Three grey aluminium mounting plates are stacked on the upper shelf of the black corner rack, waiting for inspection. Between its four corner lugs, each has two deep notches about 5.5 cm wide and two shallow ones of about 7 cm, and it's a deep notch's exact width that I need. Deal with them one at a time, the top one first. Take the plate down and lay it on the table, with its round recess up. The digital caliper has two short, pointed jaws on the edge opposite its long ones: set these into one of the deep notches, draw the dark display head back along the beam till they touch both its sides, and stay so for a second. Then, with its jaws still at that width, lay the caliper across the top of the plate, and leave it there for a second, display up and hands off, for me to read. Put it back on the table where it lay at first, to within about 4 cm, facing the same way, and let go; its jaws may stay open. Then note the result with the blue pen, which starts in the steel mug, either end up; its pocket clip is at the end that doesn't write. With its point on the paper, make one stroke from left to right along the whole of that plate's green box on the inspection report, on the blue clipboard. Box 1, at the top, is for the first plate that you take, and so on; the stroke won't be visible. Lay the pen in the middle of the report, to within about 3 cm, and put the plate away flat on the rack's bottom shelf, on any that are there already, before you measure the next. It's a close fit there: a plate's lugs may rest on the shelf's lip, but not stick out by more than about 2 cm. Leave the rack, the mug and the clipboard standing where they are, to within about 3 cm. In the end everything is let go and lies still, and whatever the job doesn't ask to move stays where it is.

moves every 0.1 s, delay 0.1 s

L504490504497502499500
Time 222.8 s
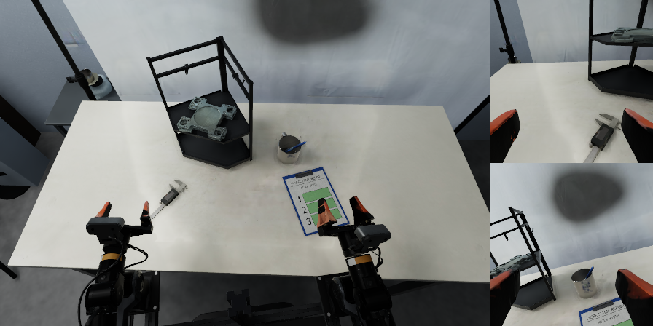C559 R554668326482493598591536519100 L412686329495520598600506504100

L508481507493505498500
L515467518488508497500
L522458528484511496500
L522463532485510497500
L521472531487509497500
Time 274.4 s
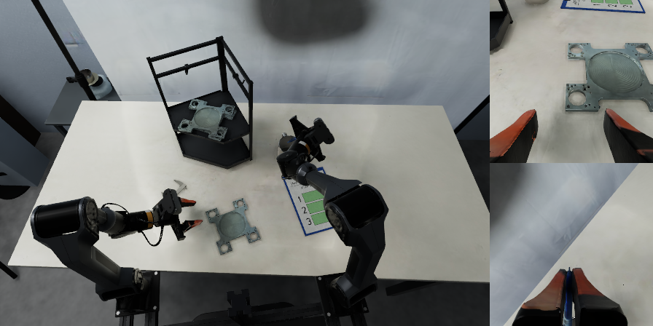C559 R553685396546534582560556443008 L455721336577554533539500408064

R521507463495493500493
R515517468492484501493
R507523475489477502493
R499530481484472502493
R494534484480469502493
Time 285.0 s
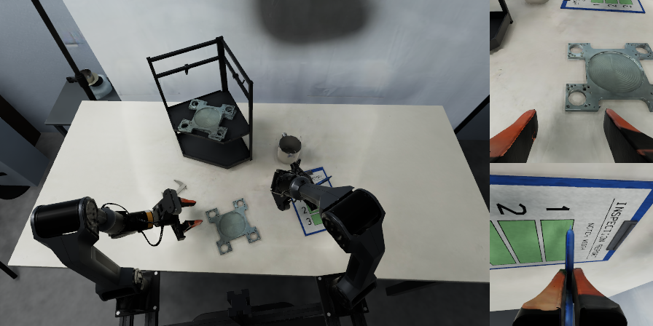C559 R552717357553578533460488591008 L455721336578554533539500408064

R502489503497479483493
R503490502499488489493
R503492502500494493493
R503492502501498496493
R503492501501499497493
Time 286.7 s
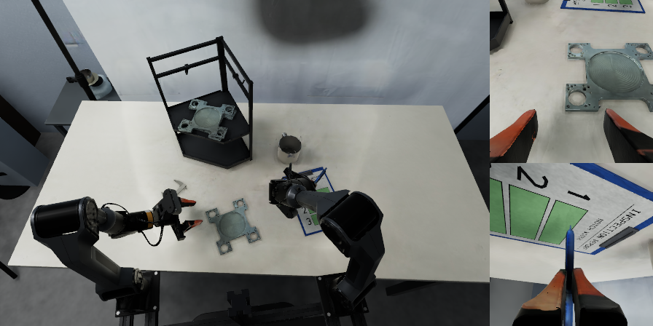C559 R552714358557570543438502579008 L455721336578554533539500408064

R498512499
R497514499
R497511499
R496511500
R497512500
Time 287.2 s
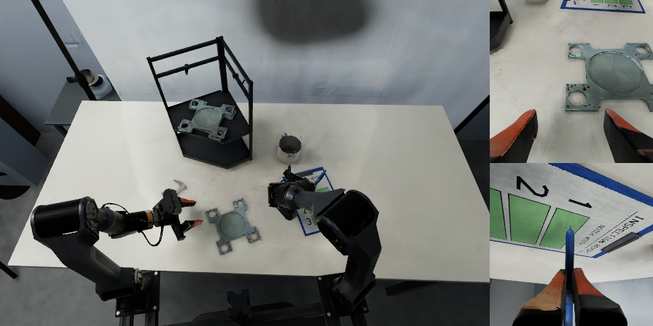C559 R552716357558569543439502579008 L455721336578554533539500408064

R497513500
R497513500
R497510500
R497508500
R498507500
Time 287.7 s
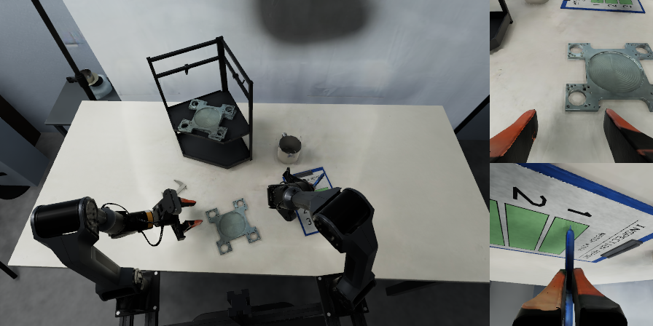C559 R552719357558569543439502579008 L455721336578554533539500408064

R498506500
R498506500
R498506500
R498505500
R498505500
R501504499
R504503498
R508503499
R512503500
R517503501
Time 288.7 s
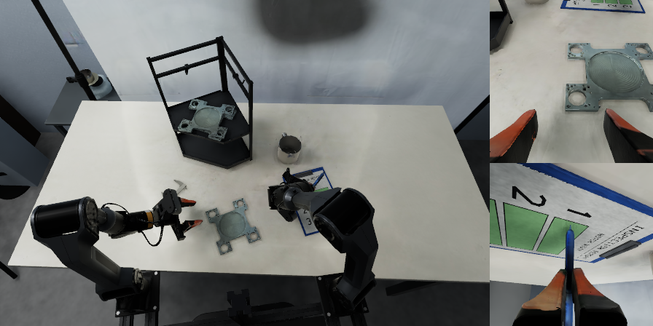C559 R552719358557569545437501578008 L455721336578554532539500408064

R521503502
R524503502
R525503502498502500493
R525503502498502500493
R525503502498502500493
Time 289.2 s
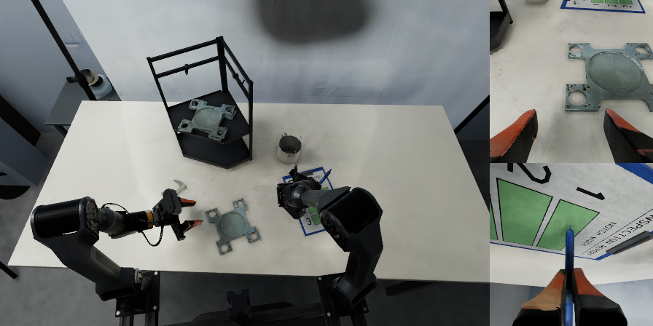C559 R558719360555570545437500578008 L455721336578554532539500408064

R525503502
R525503501
R524504501498501499493
R525504500498501498493
R525504500498502499493
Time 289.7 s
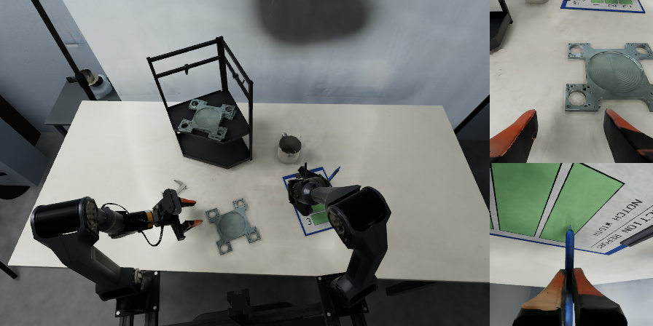C559 R565719363555570545437499578008 L455721336578554532539500408064

R525504500497502499493
R525504500497502499493
R525504500497501499493
R525504499497501499493
R524504499
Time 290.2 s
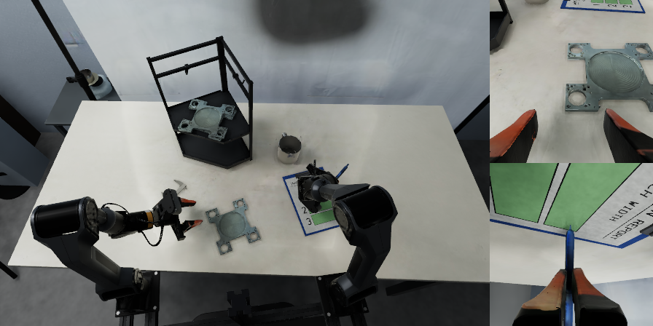C559 R573719365555570545437499578008 L455721336578554532539500408064

R518504497497501499493
R513505495
R509505494
R508504493
R508504493498502499493
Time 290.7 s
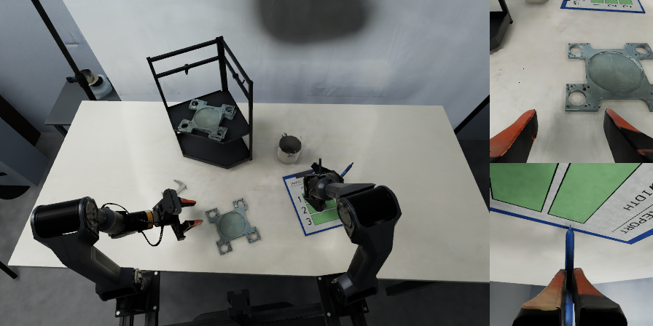C559 R576719366555570545437499578008 L455721336578554532539500408064

R508505493498502499493
R508504493498502500493
R508504493497502500493
R508505493497502500493
R508504493498502499493
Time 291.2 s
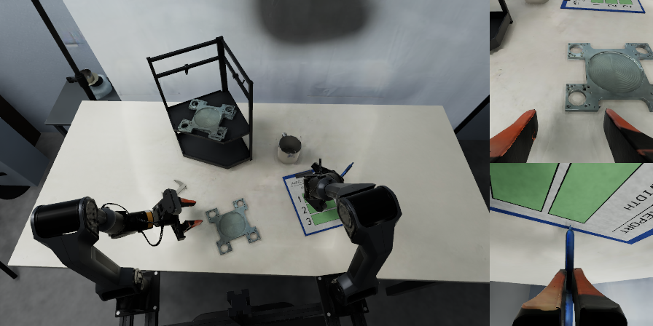C559 R576719366555570546437500577008 L455721336578554532539500408064

R508504493498503499493
R507495492498503500493
R507486492497503500493
R503486492497507505493
R496485494498510510493
R489489496498517518493
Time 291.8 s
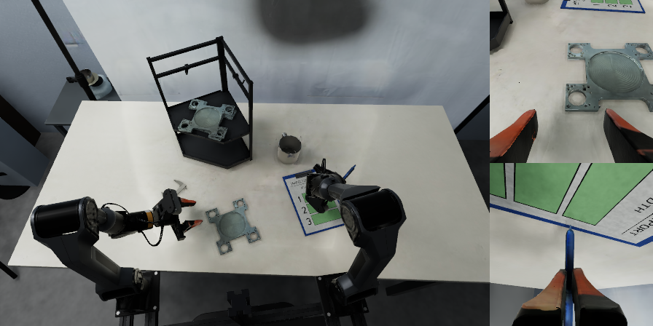C559 R577718363554574540440501580008 L455721336578554532539500408064

R483495495498522524493
R479499493497526529493
R476501492496527531493
R474501492495529533493
R472501492495529534493
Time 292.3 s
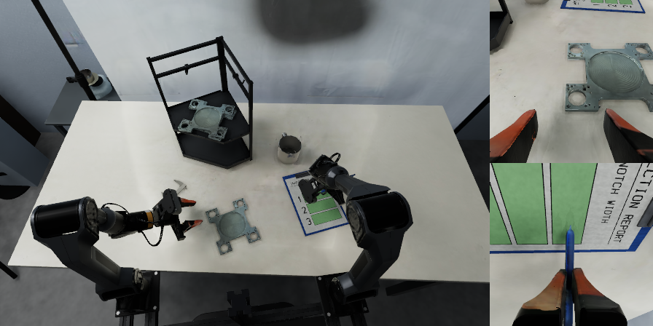C559 R570719360538590523467490594008 L455721336578554532539500408064

R471502491495530535493 L506504500
R470504490494530536493 L512508501499501499500
R471503492494528534493 L520514501
R473502494495526532493 L524518501
R478503495496520525493 L519516502
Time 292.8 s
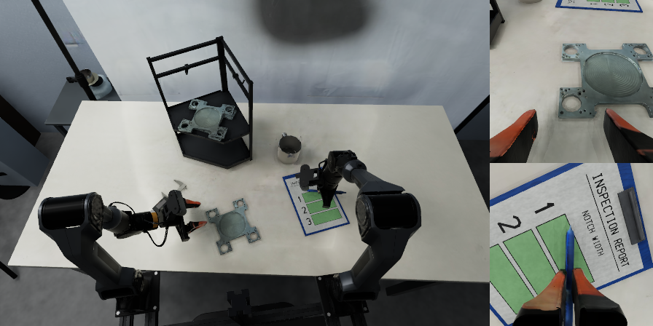C559 R559723356498600509515491598008 L458723335578554531537499407064

R482505495497515520493 L513513503
R488508498499509512493 L508512504
R493509501500505507493 L506512503
R497510504501502503493 L503508502
R498511504 L501504502
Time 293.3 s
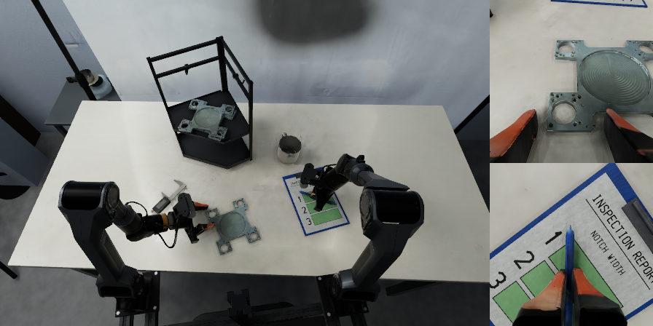C559 R553727353475597507537503593008 L464728335578554531538498407064

R499506504 L500502502
R499501504 L501502502
R499498504 L500502501
R499498504 L500501501
R499497504
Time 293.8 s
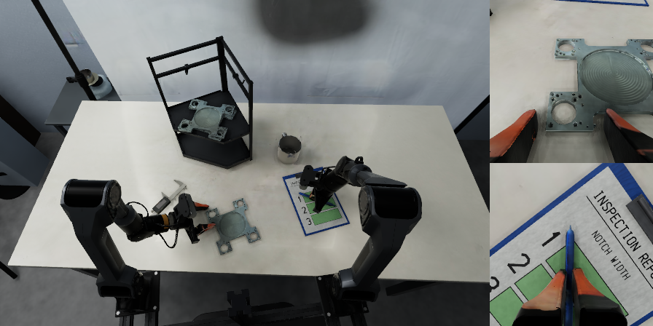C559 R553730353474596507537504593008 L464729336578554531538498407064

R499497504
R499498503
R499498503
R500498503
R500498503
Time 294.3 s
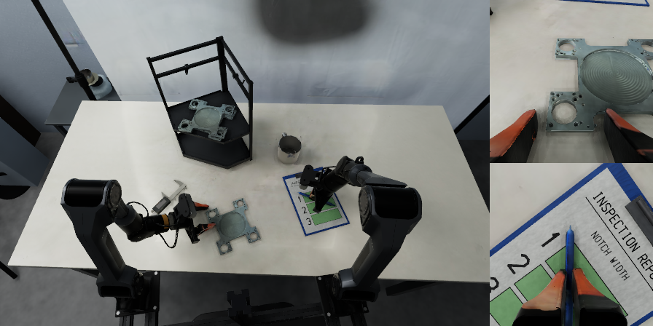C559 R552730353474596507537503593008 L464729336578554531538498408064

R500498502
R500499502
R500499502
hold
hold
hold
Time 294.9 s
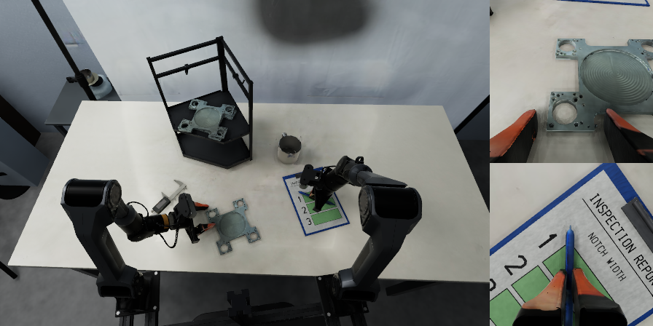C559 R553730354474596508537502593008 L464729336578554531538498408064

hold
hold
R500500499500500500517 L500501500
R500500499500500500517
R500500499500500500512 L500501500500500500467
L500501501500500500467
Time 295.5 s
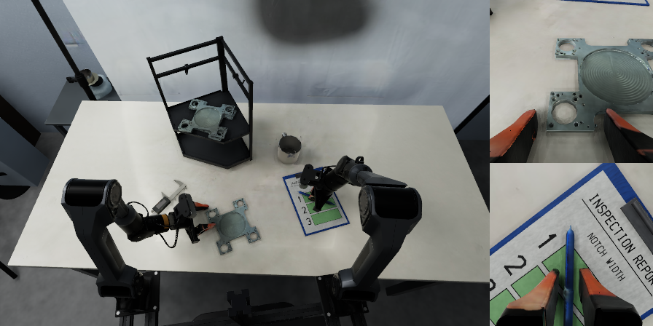C559 R553730354474596508537502593022 L464730336578554531538498407064

L500501501500500500481
L500501500500500500488
L500500500500500500488
L500500500500500500488
R500492499
R500485499
R500477500 L500490500
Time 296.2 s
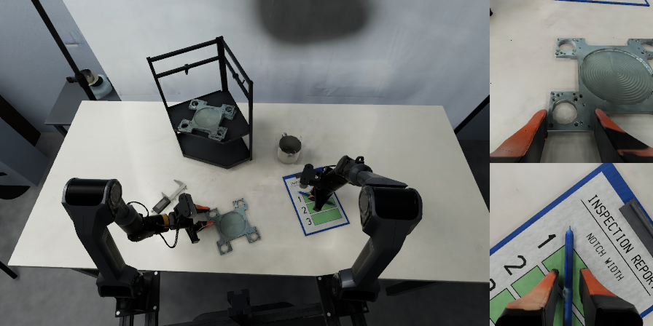C559 R552729355474596509537501593023 L465730336578554531538498407044

R500472499 L500480500
R501472499 L495474507500495500490
R501474498 L492471512499492499490
R501484498 L483473526499483498490
R501492498 L473475539500474498490
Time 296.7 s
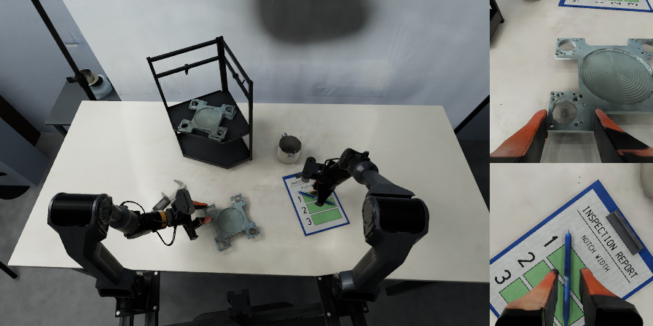C559 R552719355473596510537500593023 L463724337576556533540500408044

R501497498 L465478550500467498490
R501498499 L459478557501462497490
R501498499 L459482557501462497490
L461486554501465497490
L465490551502468497490
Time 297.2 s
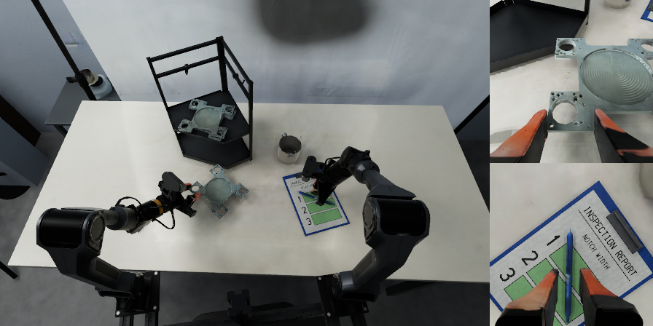C559 R552717355474596509537502593023 L450719357553558563577500436044

L468493550503470498490
L478495551503476498490
L486495553502482499490
L497493548503489498490
L505493543503495498490
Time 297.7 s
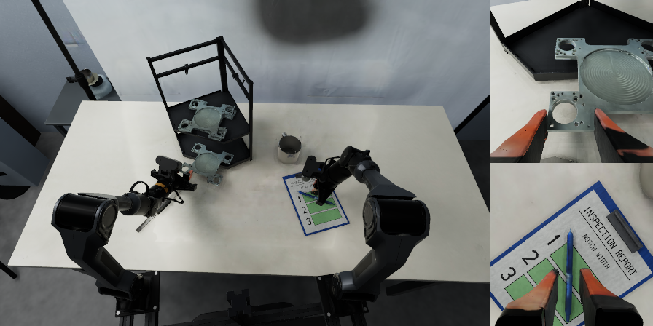C559 R552717355474596509537502593023 L440720377528558576594501465044

L505492527503498498490
L503491515503499499490
L501490507503499499490
L501489506503499498490
L501488506503499498490
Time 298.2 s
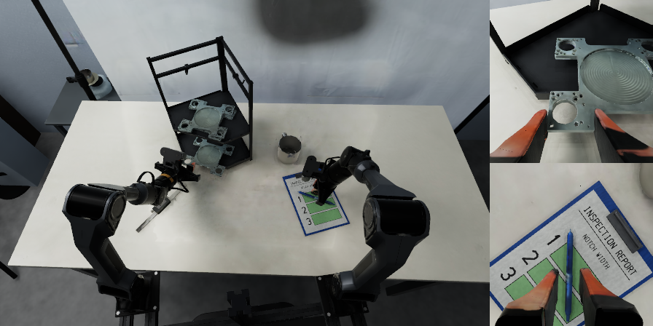C559 R552717355474596509537502593023 L442722384526559577595501468044

L501488507503499498490
L501489506503499498490
L501491504503499498490
L501493502
L501494502
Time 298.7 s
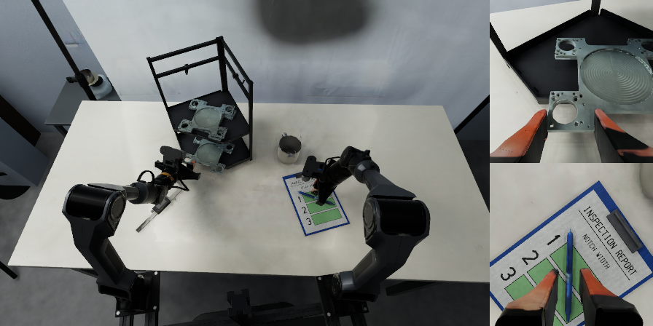C559 R552717355474596509537502593023 L442720385526557578595500468044

L500496501
L500497501
hold
hold
hold
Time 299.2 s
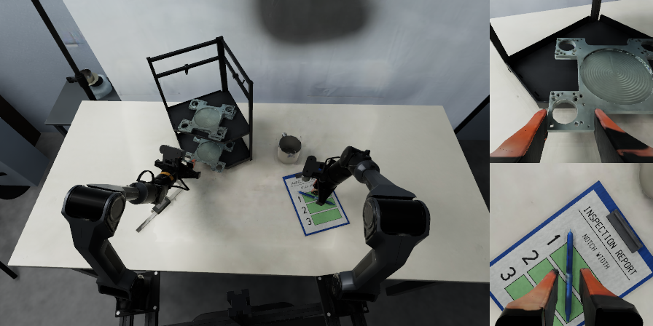C559 R553717355474596509537502593023 L442719386526556579595500468044

hold
L502503508
L505505517
L507507523
L507509521
L505511517
L504512511497500501490
